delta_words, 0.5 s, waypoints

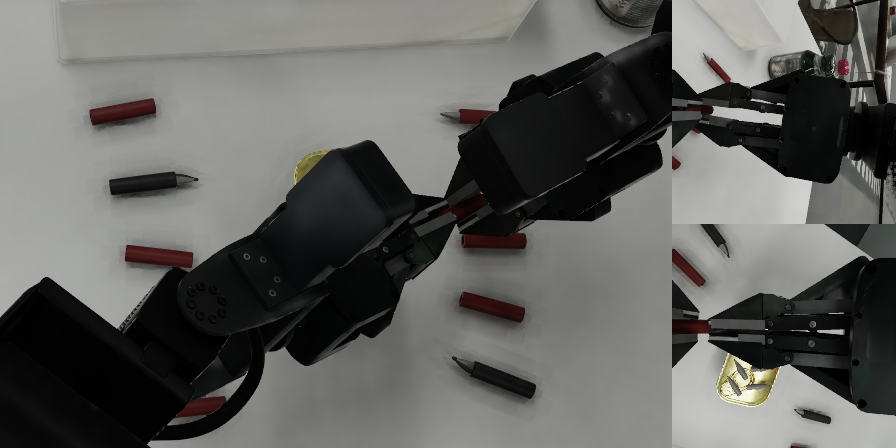R 225 766 304, -36 93 -8, -51 -13 85, 11. L 185 749 279, 75 43 51, 56 1 -83, 3. Camera 856, 16 93 34, 99 -17 0

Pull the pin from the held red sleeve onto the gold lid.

R tipaway 0 close 11 L left 13 up 5 near 9 tipaway 0 close 3
